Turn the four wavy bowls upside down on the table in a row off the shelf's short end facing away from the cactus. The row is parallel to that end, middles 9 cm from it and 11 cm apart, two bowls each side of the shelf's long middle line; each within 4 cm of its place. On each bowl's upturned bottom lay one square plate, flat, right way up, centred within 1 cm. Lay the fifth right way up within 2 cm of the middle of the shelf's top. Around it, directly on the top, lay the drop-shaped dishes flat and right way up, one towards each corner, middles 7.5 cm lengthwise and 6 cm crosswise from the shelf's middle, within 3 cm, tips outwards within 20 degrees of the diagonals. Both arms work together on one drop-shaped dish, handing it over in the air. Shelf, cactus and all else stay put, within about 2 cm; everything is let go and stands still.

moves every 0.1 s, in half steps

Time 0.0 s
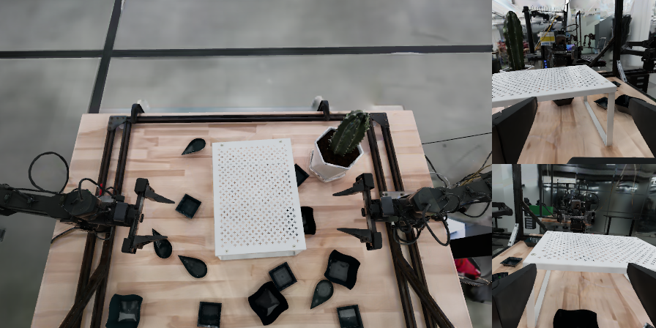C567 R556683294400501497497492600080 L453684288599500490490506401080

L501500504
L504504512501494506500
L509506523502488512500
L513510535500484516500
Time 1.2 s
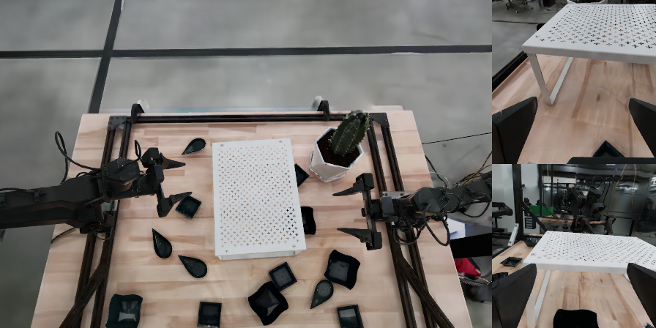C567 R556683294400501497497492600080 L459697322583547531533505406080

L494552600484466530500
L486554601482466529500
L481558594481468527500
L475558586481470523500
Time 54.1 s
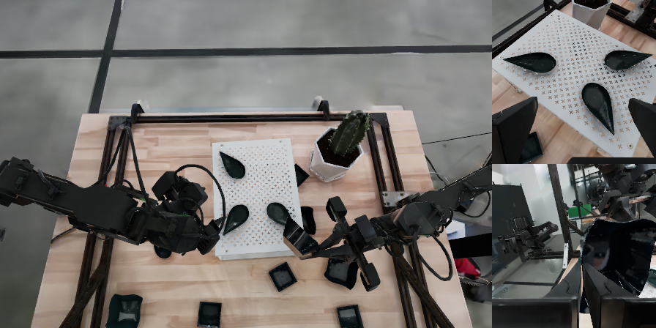C567 R534656267404504471472521594001 L482665294559571540561494421079

R511438549471504526500
R508464529484502514500
R503488508495500505500
hold
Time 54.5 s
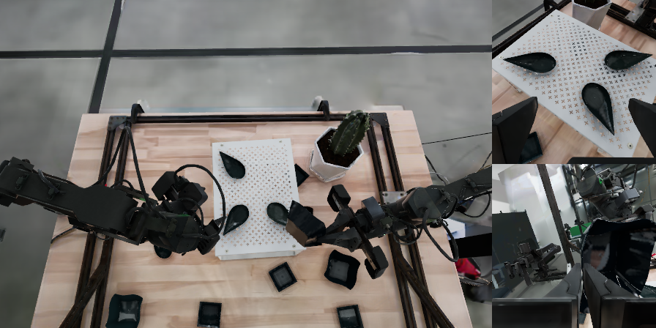C567 R535649272404492473472529591001 L482665294559571540561494421079

hold
hold
hold
L509488495516504500500
L520476487531508502500
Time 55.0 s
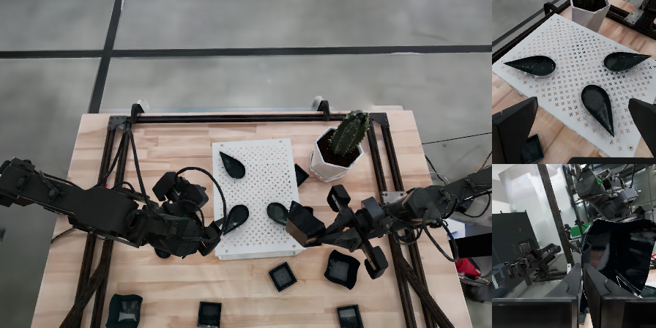C567 R535649272404492473471529591001 L483664293559568543560499420079

L524470485539510503500
L524472485539510503500
L524470485538508501500
L524470485539508503500
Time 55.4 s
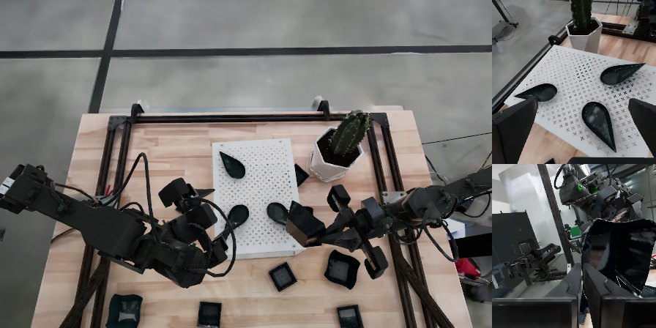C567 R535649272404492473471529591001 L488658289562555555553522418079

L524470487537508503500
L524470487537510503500
L524470485538510501500
L524470485538510501500
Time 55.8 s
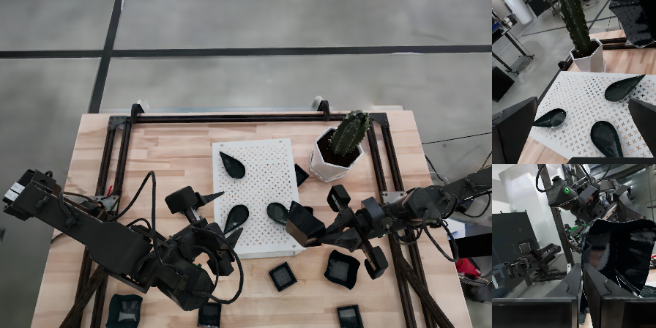C567 R535649271404492473471529591001 L493652286566541563546544423079

L524470483539510503500
L524470485539508503500
L524470485539508503500
L524472485537510503500
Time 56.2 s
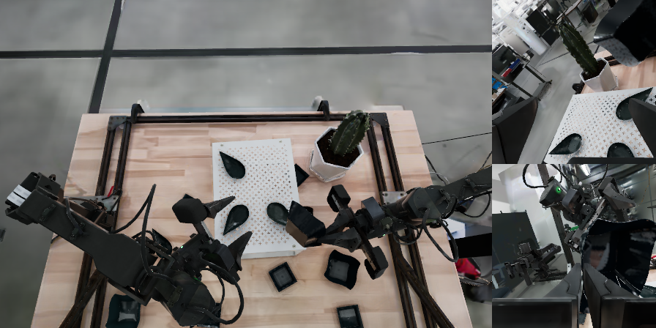C567 R535649271404492473471529591001 L498646283571524566540564434079

L524472485537510503500
L524470483539508503500
L524470483539508503500
L522470483539510503500
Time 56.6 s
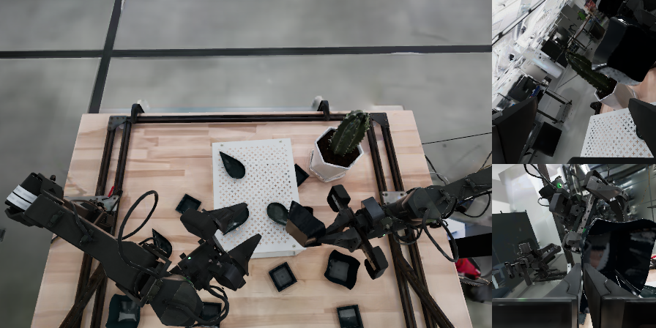C567 R535649271404492473471529591001 L503641279575508565534580451079

L513484492522506501500
L506496497508502501500
hold
hold
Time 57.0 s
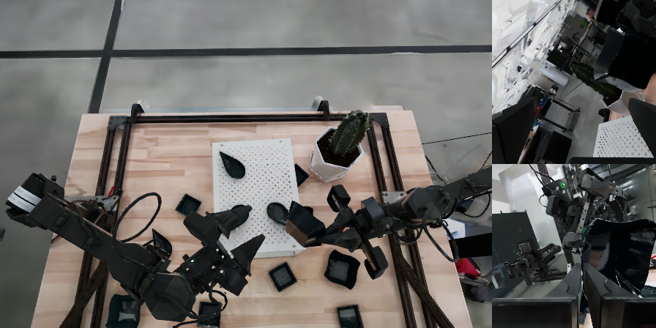C567 R535649271404492473471529591001 L505639278577504564533583455079

hold
hold
L530518482512508516500
L584554452537526545500
L598570446542532555500
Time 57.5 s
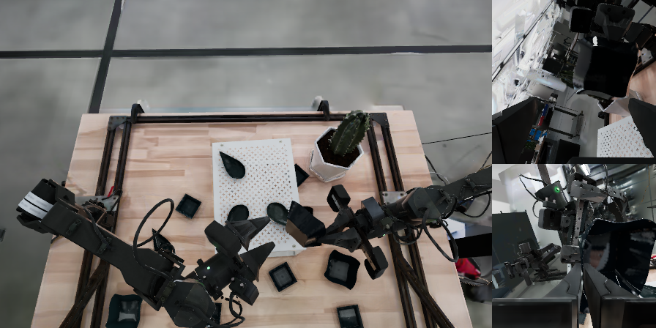C567 R535649271404492473471529591001 L514646273582510557512593466079

L556544468525518533500
L513510494505504507500
hold
hold
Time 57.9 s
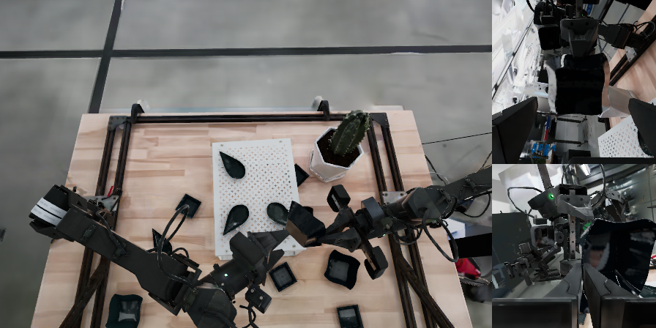C567 R535649271404492473471529592001 L519650271584514553502596471079

hold
hold
L512502511
L521504519502500502500
L521502521
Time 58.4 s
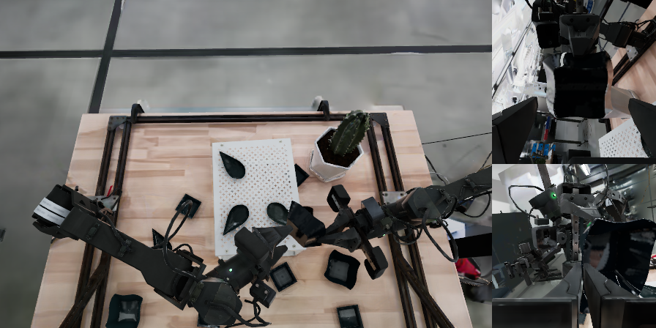C567 R535649271404492473471529592001 L521650273583514553501596472079

L516500514
L516500512500502500500
L516500510
L512500511
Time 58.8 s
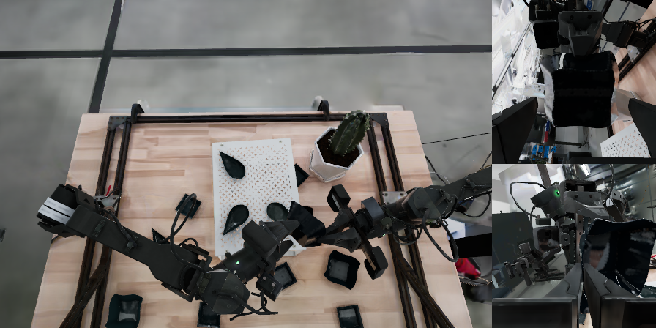C567 R535649271404492473471529592001 L524651276584515552501596472079

L507500505
L506500503
L508500503
L509500505
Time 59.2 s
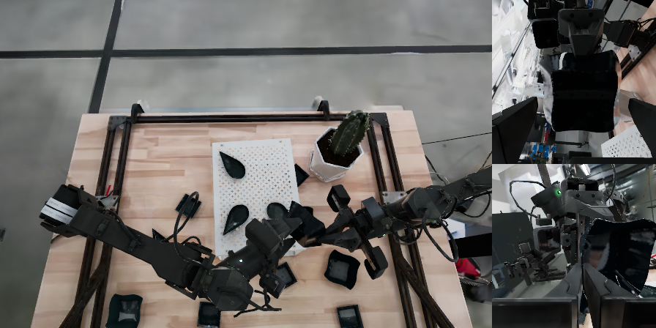C567 R535649271404492473471529592001 L525651277584515553501596472079

L509500507
L506500503
L502500502500500500460
L500498500500500500460
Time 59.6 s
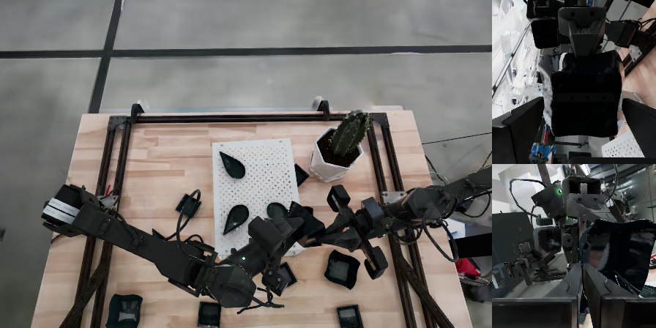C567 R535649271404492473471529592001 L526651278584515553501596472068

L500500500500500500460
L500498500500500500460
L500500500500500500460
L500500500500500500460
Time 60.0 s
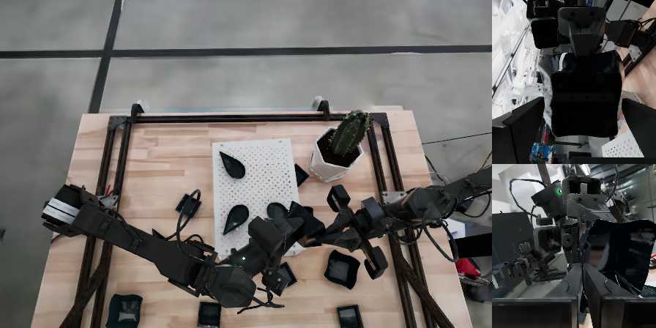C567 R535649271404492473471529592001 L526651278584515553501596472067

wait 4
R500502500500500500524
R500500500500500500524
R500500500500500500517
hold
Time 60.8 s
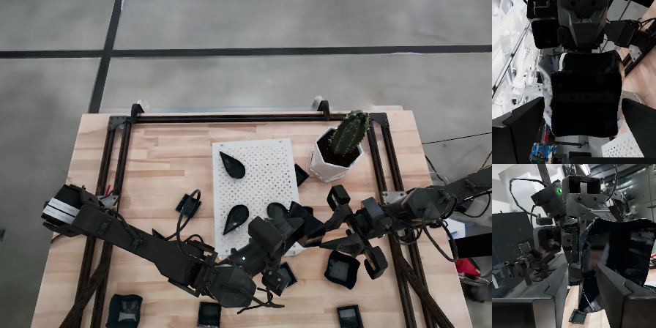C567 R535650271404492473471529592023 L526651278584515553501596472067

hold
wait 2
R513502504
R523502507
R529506508
